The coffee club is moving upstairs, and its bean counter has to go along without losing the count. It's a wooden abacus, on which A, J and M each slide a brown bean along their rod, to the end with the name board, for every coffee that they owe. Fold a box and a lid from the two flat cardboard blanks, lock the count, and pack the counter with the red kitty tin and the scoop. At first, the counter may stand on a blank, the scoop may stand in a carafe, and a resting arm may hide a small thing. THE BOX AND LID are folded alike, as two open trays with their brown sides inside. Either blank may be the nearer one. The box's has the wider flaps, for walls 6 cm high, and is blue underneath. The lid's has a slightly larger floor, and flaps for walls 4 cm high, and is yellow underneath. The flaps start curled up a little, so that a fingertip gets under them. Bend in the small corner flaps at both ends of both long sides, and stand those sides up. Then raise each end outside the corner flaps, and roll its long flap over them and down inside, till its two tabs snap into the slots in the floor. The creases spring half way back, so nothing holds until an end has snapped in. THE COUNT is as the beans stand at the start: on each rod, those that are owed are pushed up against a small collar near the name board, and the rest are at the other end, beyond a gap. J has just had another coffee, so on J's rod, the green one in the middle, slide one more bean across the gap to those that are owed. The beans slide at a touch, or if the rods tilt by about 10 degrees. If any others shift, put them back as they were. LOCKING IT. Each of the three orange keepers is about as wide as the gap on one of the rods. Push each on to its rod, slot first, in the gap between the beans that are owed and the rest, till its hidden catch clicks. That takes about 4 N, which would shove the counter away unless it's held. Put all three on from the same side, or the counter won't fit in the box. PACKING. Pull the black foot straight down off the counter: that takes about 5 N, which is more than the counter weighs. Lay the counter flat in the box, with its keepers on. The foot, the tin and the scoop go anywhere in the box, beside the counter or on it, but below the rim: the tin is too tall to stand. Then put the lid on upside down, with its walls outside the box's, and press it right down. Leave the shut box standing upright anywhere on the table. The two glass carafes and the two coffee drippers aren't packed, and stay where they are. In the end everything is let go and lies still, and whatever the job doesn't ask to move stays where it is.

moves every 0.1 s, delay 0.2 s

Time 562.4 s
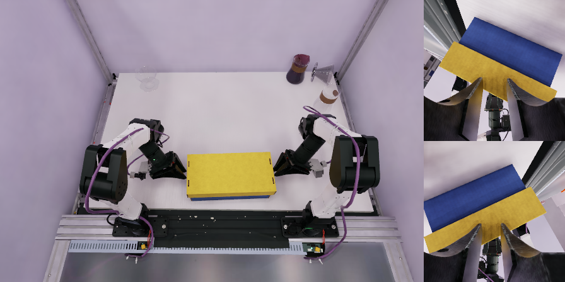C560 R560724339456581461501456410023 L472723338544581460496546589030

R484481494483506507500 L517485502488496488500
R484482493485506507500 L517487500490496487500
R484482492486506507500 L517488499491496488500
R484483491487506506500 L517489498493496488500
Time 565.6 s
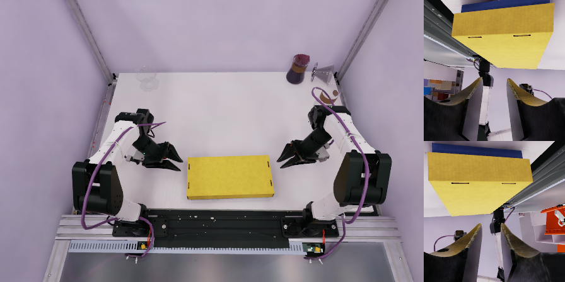C560 R560711341456588481530494405023 L471710341547586482529504596030

R476519500516491501500 L521526497514508505500
R486519503511496500500 L512526500510504504500
R494519503506500500500 L504526502505501504500
R500518502 L498527501501499504500
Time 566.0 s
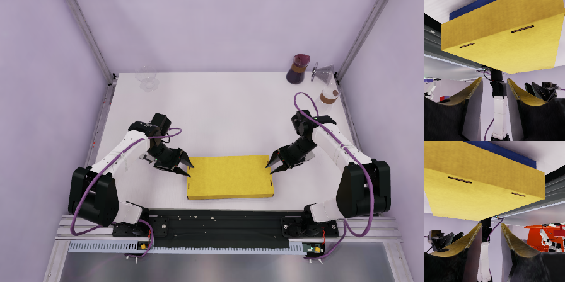C560 R552717340457589488542508410023 L479715339545589488540492591030

R503519500 L496527498499499505500
R503514497 L495522496498499505500
R503514496497501498500 L495522495497500505500
R503513496496501498500 L495521495497500505500
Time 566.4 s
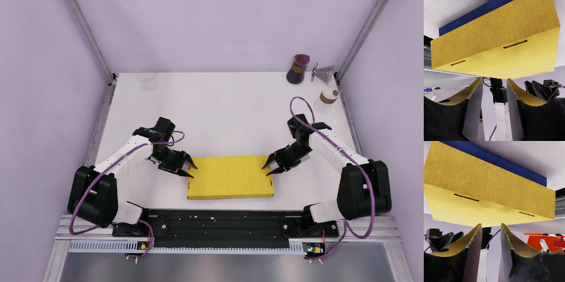C560 R551723341456590494542515411023 L480722340546589493541486590030

R504515495496501498500 L495522494496500505500
R504512493495501498500 L494519492496500506500
R504510493496501498500 L494517492496500505500
R506512492495501497500 L494517492496500505500
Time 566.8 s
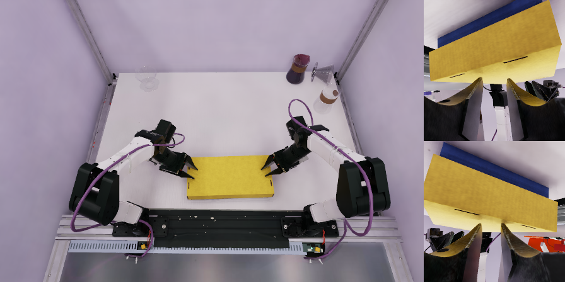C560 R551726342455589494542516411023 L481725341546589494540486590030

R506515492495501497500 L494519492496500505500
R507518492495501496500 L494520491495500506500
R508519491495501495500 L493521490495500506500
R510519491495501493500 L492521490495500507500
